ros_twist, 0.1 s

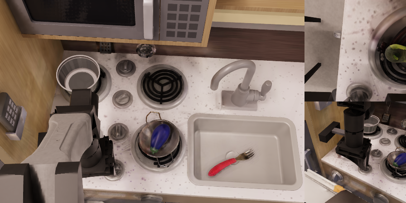R 293 -20 27, -3 0 -100, 99 13 -2, 25. Camera 18 -122 870, 47 2 -88, 4 -100 0

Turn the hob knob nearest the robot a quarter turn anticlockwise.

twist: {linear: {x: -0.002, y: -0.038, z: 0.115}, angular: {x: 0.07, y: 0.03, z: -0.01}}
gripper: {position: 0.036}
